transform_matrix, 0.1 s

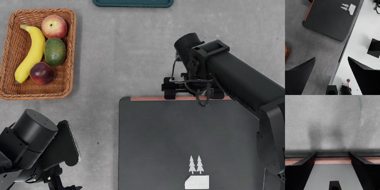R 378 -155 20, 11 0 -99, 0 -100 0, 84. L 147 137 166, 15 -38 -91, -93 -38 0, 87. Camera -3 -4 848, 42 -2 -91, -1 -100 1
right matrix: 0.994 0.005 0.112 0.378 0.005 -1.000 -0.002 -0.155 0.112 0.002 -0.994 0.020; gripper: 0.084
left matrix: 0.343 -0.927 0.153 0.147 -0.847 -0.375 -0.376 0.137 0.406 -0.001 -0.914 0.166; gripper: 0.087

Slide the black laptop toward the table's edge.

right matrix: 1.000 0.022 -0.013 0.341 0.021 -1.000 -0.010 -0.156 -0.013 0.010 -1.000 0.010
left matrix: 0.333 -0.931 0.151 0.141 -0.854 -0.365 -0.370 0.136 0.399 -0.006 -0.917 0.166
